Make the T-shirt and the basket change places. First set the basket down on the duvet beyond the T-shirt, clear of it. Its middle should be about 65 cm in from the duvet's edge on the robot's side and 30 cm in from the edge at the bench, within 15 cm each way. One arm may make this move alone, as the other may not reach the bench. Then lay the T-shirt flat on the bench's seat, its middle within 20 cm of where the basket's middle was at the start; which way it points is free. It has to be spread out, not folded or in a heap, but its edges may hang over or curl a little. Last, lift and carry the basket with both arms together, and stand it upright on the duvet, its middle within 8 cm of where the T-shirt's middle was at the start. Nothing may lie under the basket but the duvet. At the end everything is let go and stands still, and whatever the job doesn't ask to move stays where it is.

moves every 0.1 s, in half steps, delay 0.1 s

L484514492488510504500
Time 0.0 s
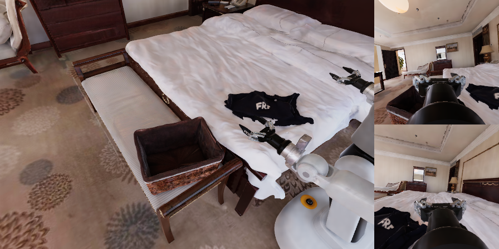C547 R706655508457497590590489543102e780652360 L556651405436494576576511565101e662644278

L466528486473520509500
L452536475465520514500
L452534475467522512500
L454536476466522509493e415450466
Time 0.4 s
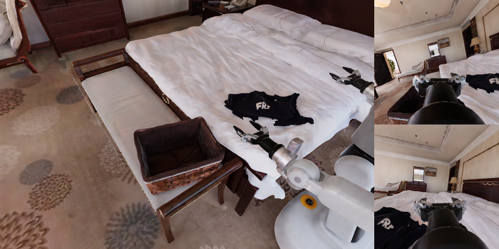C547 R706655508457497590590489543102e780652360 L551656403447504585582526551101e651639273

L450536474467520512493
L454536476467522512493
L452536475467522512500
L450532474467522512500
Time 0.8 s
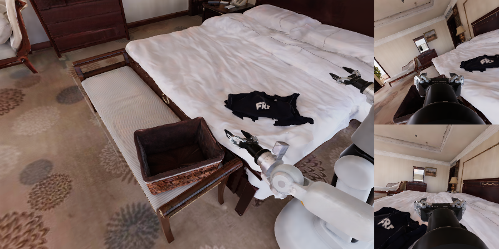C547 R706655508457497590590489543102e780652360 L543664399460521589586541528094e635630268

L452534475467522512500
L451534477467522512495
L451534477468522510495
L451534477469522512494
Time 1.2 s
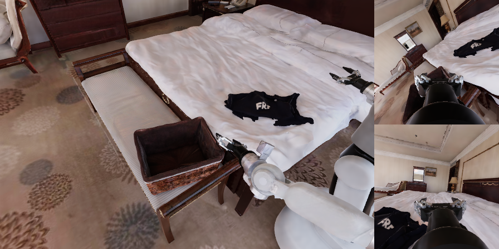C547 R706655508457497590590489543102e780652360 L535671395473539588585552503091e620621268

L452534475468522513500
L452534475467522512495
L451532477468522510500
L451532477468522510500
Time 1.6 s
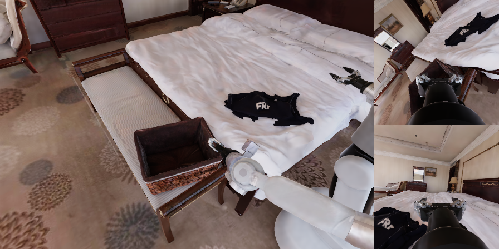C547 R706655508457497590590489543102e780652360 L526678390484557581579556476085e605613272

L454534476467522512500
L453532478468522513500
L453532478469522512500
L454536476468522510493
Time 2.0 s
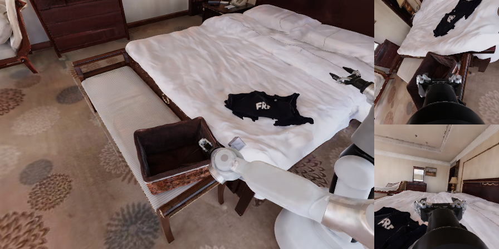C547 R706655508457497590590489543102e780652360 L517684386490573568568555451084e592605279

L456536475466522509493
L456536475466522509493
L455536474468522510500
L456536475468522510500
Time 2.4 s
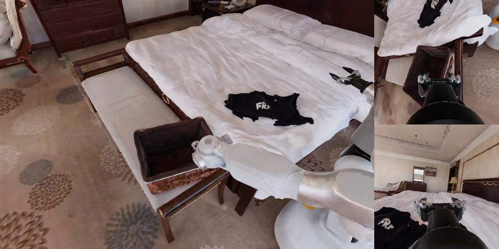C547 R706655508457497590590489543102e780652360 L509691382494586551554546430076e580596289

L463532477470520510500
L473524483480514506500
L479520485483510504495
L480520483485510505495
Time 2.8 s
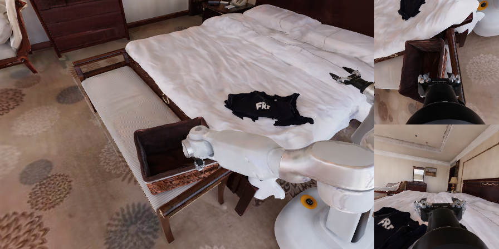C547 R706655508457497590590489543102e780652360 L502696378494593536542535416075e572589300

L483516489487510506500
L486514489488506504500
L489512491489506503500
L489510491492506502500
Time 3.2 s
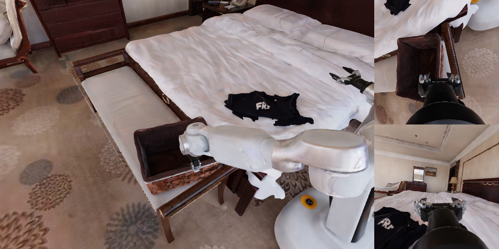C547 R706655508457497590590489543102e780652360 L499699376493596528536529411071e569587306

L489510491492506502500
L487512490491506504500
L492508495493504503500
L498504496
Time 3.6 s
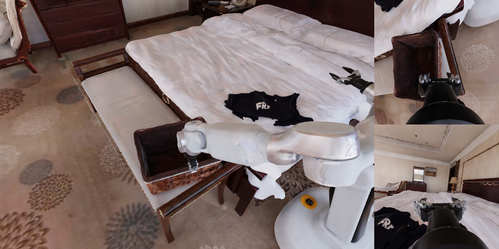C547 R706655508457497590590489543102e780652360 L496700375492597524532525408071e567585310

L500502496
hold
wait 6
L495526508
L491554515
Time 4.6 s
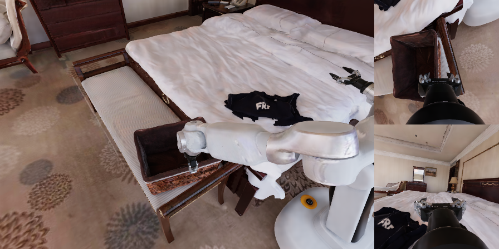C547 R706655508457497590590489543102e780652360 L496701376492597523532525408071e566585312

L493572512
L494574506497500498500
L494566506
L493550500
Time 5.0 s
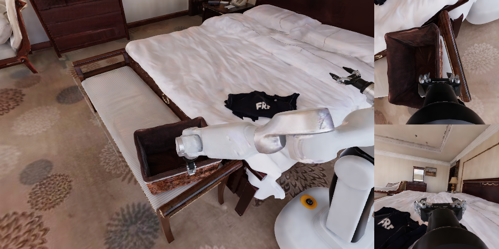C547 R706655508457497590590489543102e780652360 L495713380493597524532525409071e562586323

L496540500
L496534502
L499530506
L499524506
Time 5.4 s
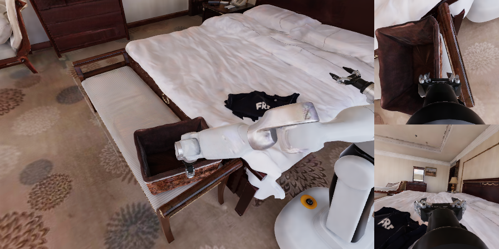C547 R706655508457497590590489543102e780652360 L494721380493597523532524408071e561589330

L499518506
L499516506
L499514506
L499514506
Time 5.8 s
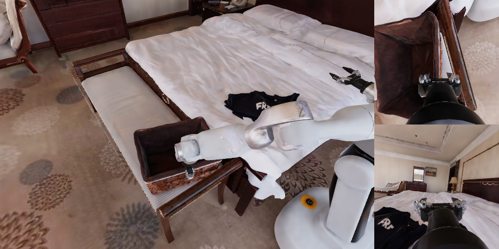C547 R706655508457497590590489543102e780652360 L493725381493597522532524408071e560592334

L499514506
L499510506
L500504504500500500460e498500515
L500500504500500500460e499496513
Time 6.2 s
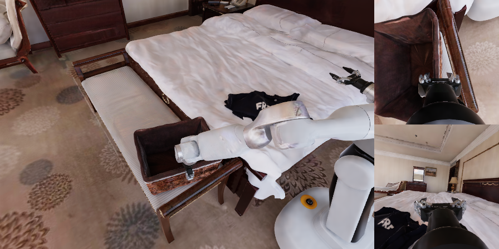C547 R706655508457497590590489543102e780652360 L493727381493597522532524408066e560593336

L498498503500500500460
L499500502500500500460
L501502494498500499469
L501504494498500499473
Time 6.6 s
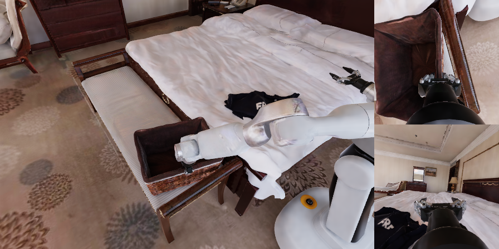C547 R706655508457497590590489543102e780652360 L493727383493597523532524409028e560593337

L501504494498500499473
L501504494498500499473
L501504494
L501502494
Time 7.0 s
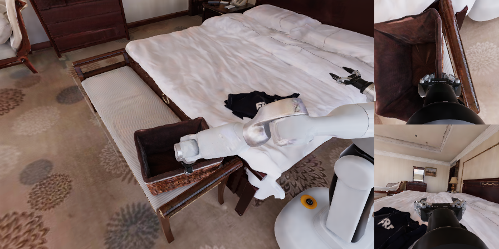C547 R706655508457497590590489543102e780652360 L493727383493597523532524408028e560592337

L501504494
L501504494
L501502494
L501502494
L501504494
L501504494
L493476500
L487450506
L468412529503498502474
L454382556508498503474
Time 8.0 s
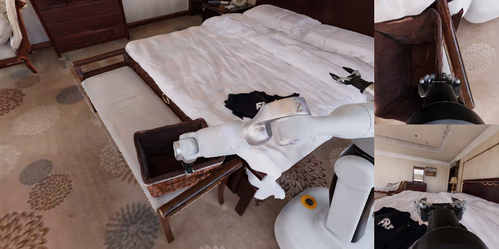C547 R706655508457497590590489543102e780652360 L493723379495598518532519407026e560590337

L449374582511496505474
L443376592511492505490
L443380599511490505490
L443384599510492506490
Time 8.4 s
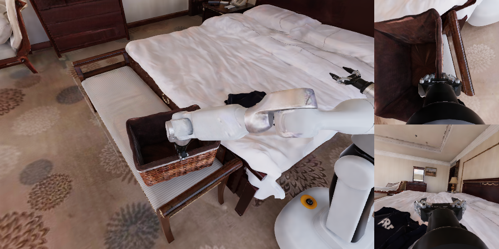C547 R706655508457497590590489543102e780652360 L486703389494598519536519409026e560584338

L444386597508492505490
L444386595508490505490
L451388601510490506490
L462396603508490505490
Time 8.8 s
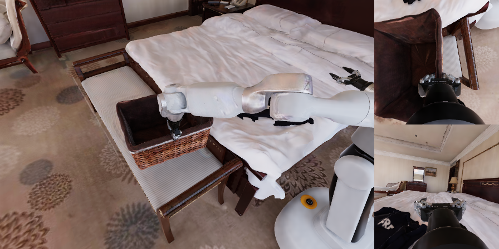C547 R706655508457497590590489543102e780652360 L478684404492598519541521411026e560581350

L482418597508492505490
L495438591508494505490
L504446580510496504490
L514452584510496504490
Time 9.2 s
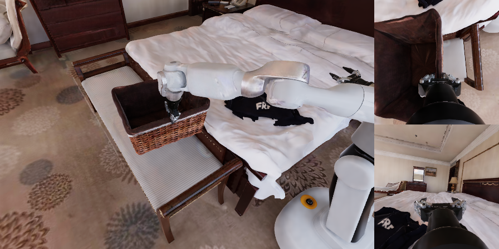C547 R706655508457497590590489543102e780652360 L476673419489597520545522414026e561580360

L523456587511496505490
L531462587510498504490
L538470587510500504490
L538474583510500504490
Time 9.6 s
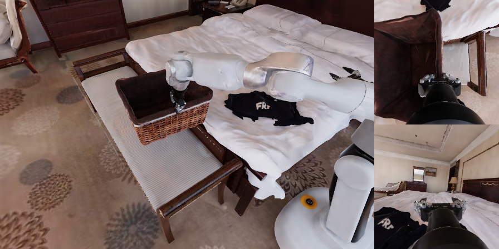C547 R706655508457497590590489543102e780652360 L482669432487597521547525415026e562576363

L542478580510500504490e503486502
L541478577510500504490e504488505
L544478584511500502490
L544476584511500502490
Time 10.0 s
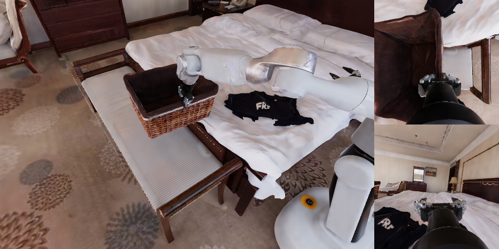C547 R706655508457497590590489543102e780652360 L490669443486596522548527416026e563574364

L544476584510500504490
L544476584510500504490
L543474583510500504490
L544474584512500503490
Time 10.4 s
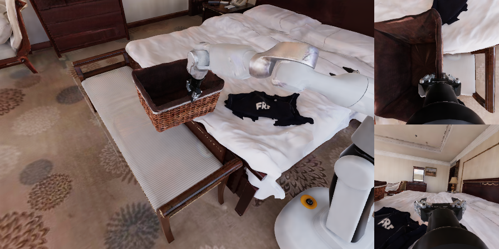C547 R706655508457497590590489543102e780652360 L500670455485596524549528417026e564572368

L543474583511498505490
L542474580510498504490
L544476581510500504490
L544476584510500504490
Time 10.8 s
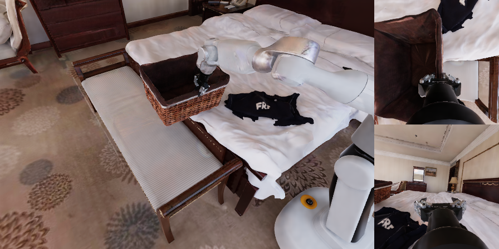C547 R706655508457497590590489543102e780652360 L509670467483595526550531419026e566571373

L545480580510500504490
L545484580508500503490
L543482579508500503490
L541480577510498504490
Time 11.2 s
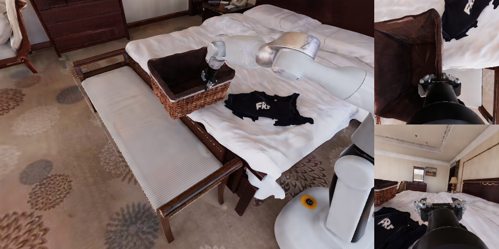C547 R706655508457497590590489543102e780652360 L519670479482595527550533420026e569571380

L539478578510498504490
L539480578510498504490
L543482579510498504490
L540480576510498504490
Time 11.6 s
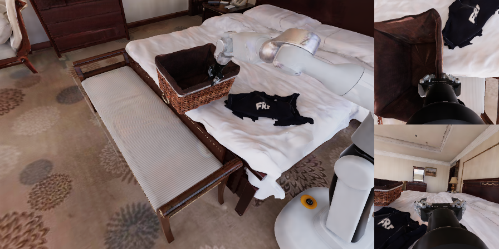C547 R706655508457497590590489543102e780652360 L528670491481594529551535421026e573572388

L537478577510498504490
L538478580508498505490
L539478578508498505490
L539478578510498504490
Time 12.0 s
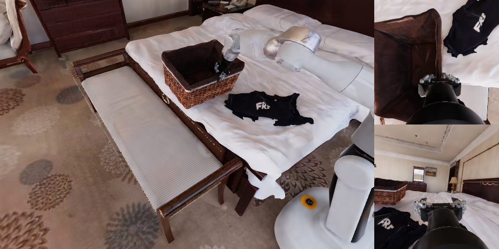C547 R706655508457497590590489543102e780652360 L538671503479593530551537422026e578574397

L537480577510498504490
L535480576510498504490
L537480577510498504490
L536480574510498504490
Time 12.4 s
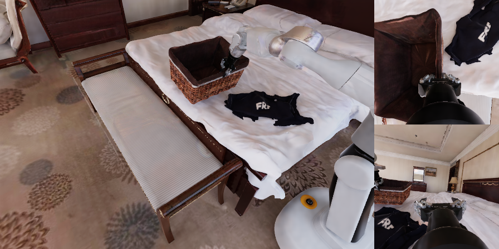C547 R706655508457497590590489543102e780652360 L547671515478592532551539423026e585578406

L531498568507498504490
L525514562507496504490
L518520554507496504490
L506506539506498501490
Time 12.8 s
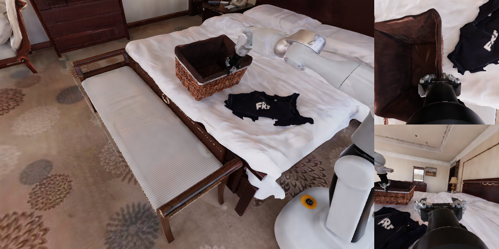C547 R706655508457497590590489543102e780652360 L555676525477591533551541424026e594584414

L492502528506498501490
L483506520507498504490
L485510517507498504490e505526503
L492506516
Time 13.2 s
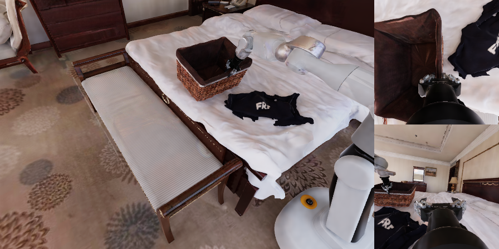C547 R706655508457497590590489543102e780652360 L556681528476591534552541425026e598590418

L496496518506498499490
L489492517
L488492516505498503490
L487494513505498503490
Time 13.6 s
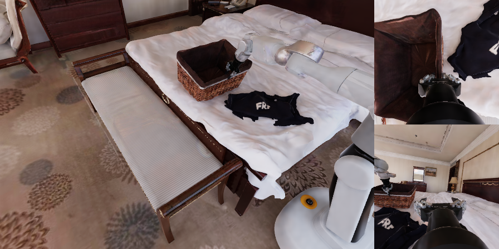C547 R706655508457497590590489543102e780652360 L557685529477591534552541425027e600595419

L487498513505500503490
L490500513
L492500509
L493498507
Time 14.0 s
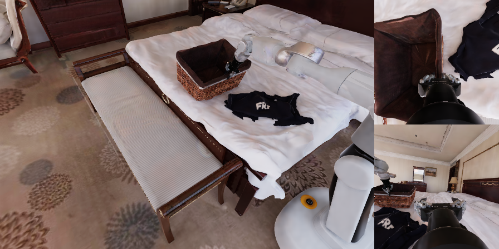C547 R706655508457497590590489543102e780652360 L556685530477591535552542426027e601596420

L494498506
L494498506
L494498506
L494498506
L494498506
L494498506
L494498506503500502540
L494498506503500502540
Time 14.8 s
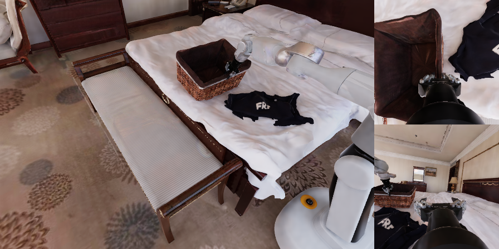C547 R706655508457497590590489543102e780652360 L556685530476590535552543426029e602596420

L499500502500500500540
L506502501498500499540
L503502502500500500537
L502504501500500500526
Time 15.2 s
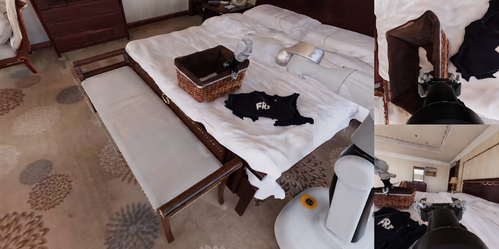C547 R706655508457497590590489543102e780652360 L555684531475590536552543426082e602596420

L500502500500500500512
hold
hold
hold
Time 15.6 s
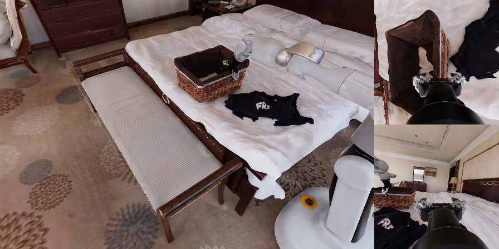C547 R706655508457497590590489543102e780652360 L555685531475590536552543426101e601595419

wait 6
L509476489
L515450479
L526410469501506498500
L536388461500510500500
L530414462499524506500
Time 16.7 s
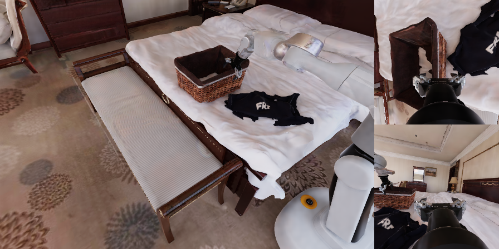C547 R706655508457497590590489543102e780652360 L558675525476591535551542425101e592584413

L523446470496536510500
L513482468494538510489
L506486471495538511489
L504490474497538512485
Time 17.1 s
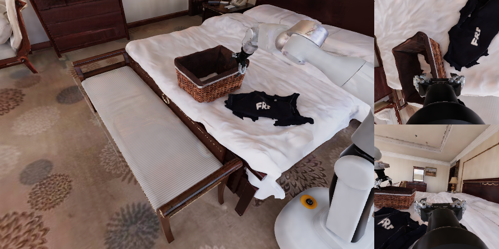C547 R706655508457497590590489543102e780652360 L562666518479590538528543414095e584572403

L503492476497538512491
L504496479495538511489e480488471
L501498479495536511492e481492474
L504500482496536510489
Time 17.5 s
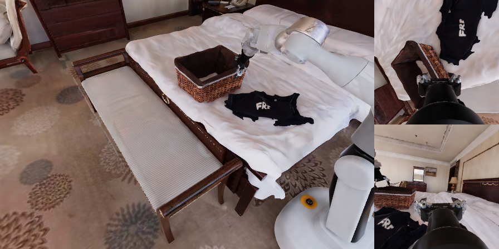C547 R706655508457497590590489543102e780652360 L563666513482590540499541409081e580568398

L504500482498538511493
L500504481497538512490
L498508480495536511493
L499512483495536511489
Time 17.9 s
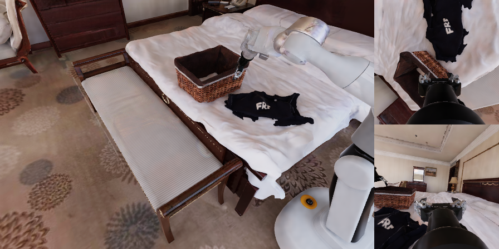C547 R706655508457497590590489543102e780652360 L564668510487590542470537412069e578566394

L495514485497536512492
L497520486495538511490
L497524486495538511493
L492528490497536512500
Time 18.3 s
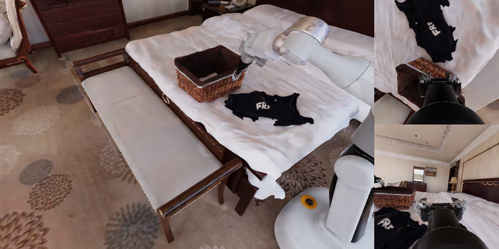C547 R706655508457497590590489543102e780652360 L564672507491590542443530423058e577566393

L491536488495536511500
L490544489495536511500
L491546492495536511500
L493554493494536510500
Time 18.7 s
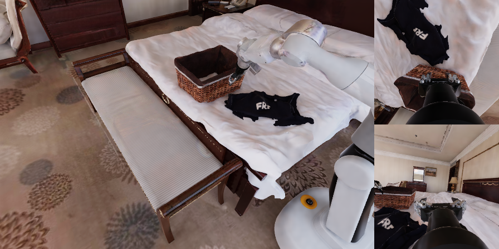C547 R706655508457497590590489543102e780652360 L563679505495591542422523442055e577569394

L489556495495536511500
L487562499495536511500
L486566496495536511500e522532537
L485568498495536511500e527536540
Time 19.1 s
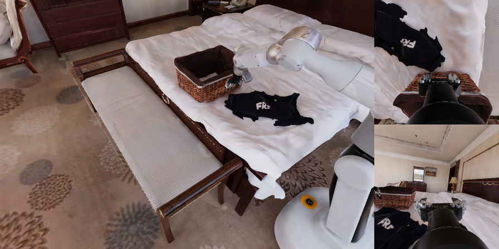C547 R706655508457497590590489543102e780652360 L562691504499592539407514465055e579575398

L480566497494536513500
L486540500497520508500
L489534503499516506500
L490532505500520507500
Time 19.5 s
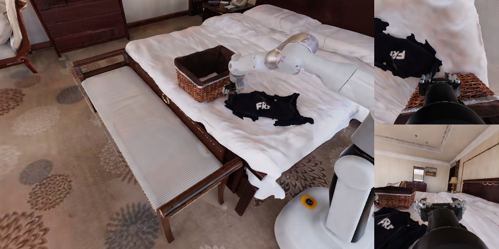C547 R706655508457497590590489543102e780652360 L560702503501593536401507485055e583582405

L492536502499520506500
L493528500499514506500
L491518504500512504500
L496516502501510503500
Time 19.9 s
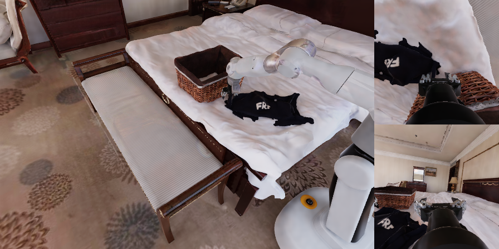C547 R706655508457497590590489543102e780652360 L559708503502594535400503498055e585587407

L493516503500508504500
L496514502498508503500
L497512505501508503500
L493512503501508503500
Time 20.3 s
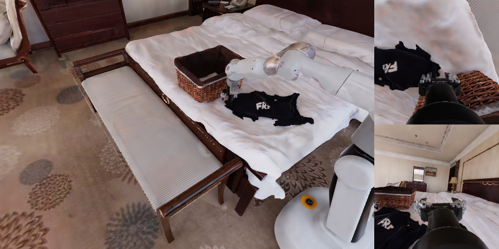C547 R706655508457497590590489543102e780652360 L558711503503594534400501504055e587590409

L497510501499508502500
L497504505
L497498505
L498498503
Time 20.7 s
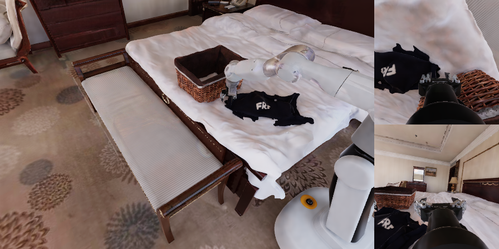C547 R706655508457497590590489543102e780652360 L558713503503594533400500508055e588592410

hold
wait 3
L497502505502500501500
L495508508504500500500
L496512510
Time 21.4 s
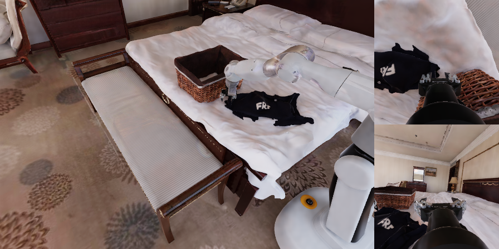C547 R706655508457497590590489543102e780652360 L557713504503594534400500509055e588593410

L497514508504500500500
L498510511506502499500
L498512511
L494512510504500500500
